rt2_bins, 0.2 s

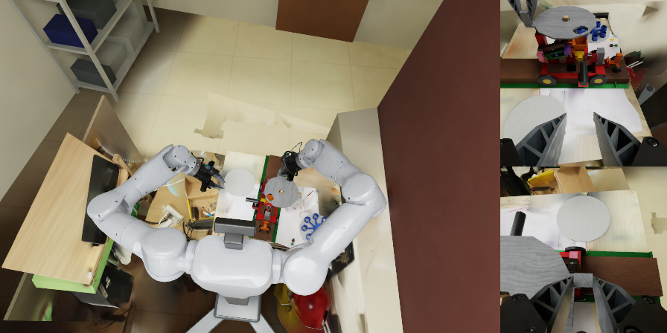R 470 -144 177, 5 50 -86, 100 -10 0, 17. L 369 109 191, -6 -71 -70, -100 9 0, 28. Camera -155 -47 1355, 48 3 -88, 10 -99 2

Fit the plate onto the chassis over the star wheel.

0 128 128 126 128 128 128 255 128 128 128 128 128 128 167
